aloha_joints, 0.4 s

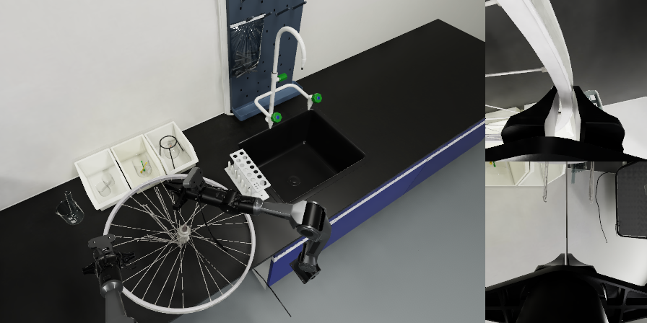R joints 39 93 -73 3 -11 8, 399 12 340, 80 60 -3, -59 79 16, 3. L joints -5 87 -58 15 35 -6, 377 304 133, 61 7 -79, 13 97 19, 14. Camera -236 142 1235, 51 -34 -79, -56 -83 0
[-0.090, 1.523, -1.009, 0.266, 0.619, -0.107, 0.17, 0.672, 1.632, -1.281, 0.047, -0.199, 0.143, 0.04]

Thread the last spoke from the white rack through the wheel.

[-0.090, 1.523, -1.009, 0.266, 0.619, -0.107, 0.11, 0.688, 1.719, -1.146, 0.005, -0.420, 0.178, 0.00]
